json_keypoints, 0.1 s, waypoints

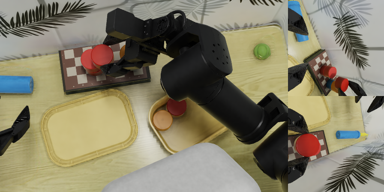R 450 73 177, 16 64 -75, 97 -24 0, 53. L 364 297 197, 71 -39 -58, -48 -88 0, 65. Camera 147 24 1119, 20 -3 -98, -16 -99 0
{"right": {"points": [430.4, -4.0, 266.9, 414.2, 82.1, 177.2, 485.1, 64.2, 177.0]}, "left": {"points": [278.1, 343.2, 266.7, 343.4, 259.3, 196.6, 384.1, 334.2, 196.7]}}

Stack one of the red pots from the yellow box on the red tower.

{"right": {"points": [433.4, 7.6, 268.8, 424.5, 92.2, 179.0, 482.7, 76.9, 179.0]}, "left": {"points": [279.0, 343.9, 267.2, 343.2, 259.3, 196.5, 384.6, 335.3, 196.2]}}
